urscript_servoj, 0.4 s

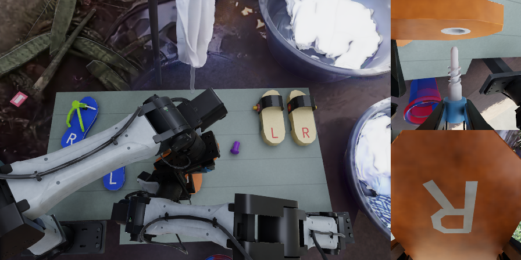R joints 83 134 96 -73 56 -11, 184 21 207, 80 -29 -52, 60 38 70, 70. L joints -57 108 90 -59 25 -72, 158 -43 283, -25 -40 -88, 26 -91 33, 17. Camera 55 3 883, 31 -3 -95, -3 -100 2
servoj([1.4510, 2.3332, 1.6816, -1.2659, 0.9773, -0.1928]) # right
rq_move(74) # right
servoj([-0.9986, 1.8918, 1.5697, -1.0299, 0.4374, -1.2638]) # left
rq_move(211) # left

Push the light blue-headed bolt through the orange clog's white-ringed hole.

servoj([1.4594, 2.3120, 1.6506, -1.2550, 0.9641, -0.1698]) # right
rq_move(179) # right
servoj([-0.9804, 2.0160, 1.8539, -1.1875, 0.4321, -1.2109]) # left
rq_move(255) # left
